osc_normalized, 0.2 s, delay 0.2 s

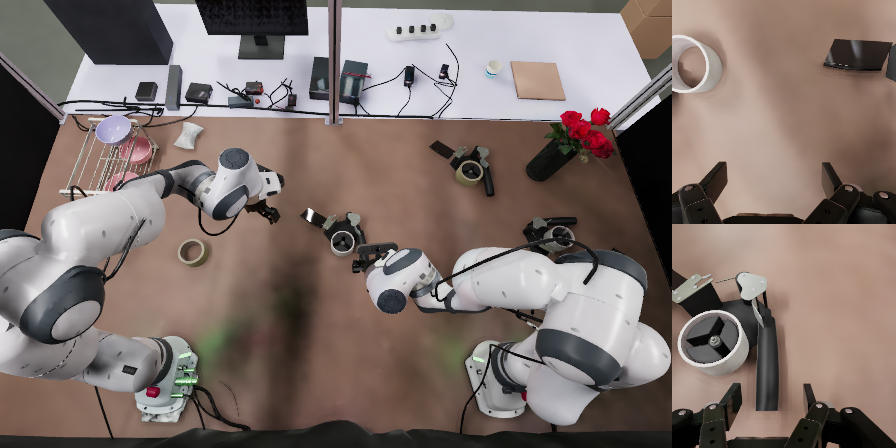R 327 -124 87, 56 4 -83, 10 -99 2, 62. L 449 248 157, 0 0 -100, -45 -89 -1, 87. Camera 3 3 1182, 38 -1 -92, 1 -100 1

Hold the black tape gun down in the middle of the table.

[0.001, 0.000, 0.003, 0.000, -0.003, 0.003, -0.41, 0.000, 0.000, 0.000, -0.003, 0.001, 0.000, -1.00]
